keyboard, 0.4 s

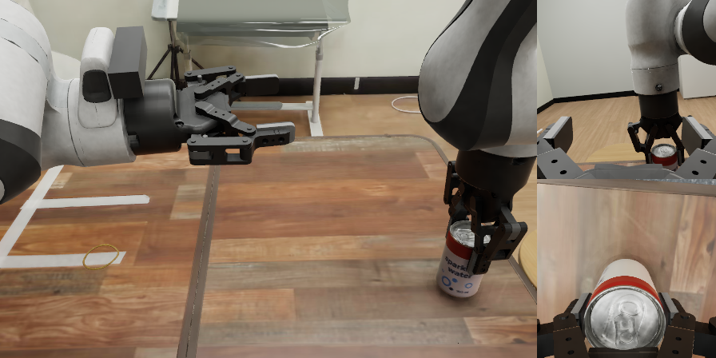R 240 392 420, -1 100 0, 10 0 -99, 50. L 8 206 440, 99 0 16, 15 15 -98, 85. Camera 465, -1 56 83, 100 2 0

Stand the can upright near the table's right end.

R> s1 z35
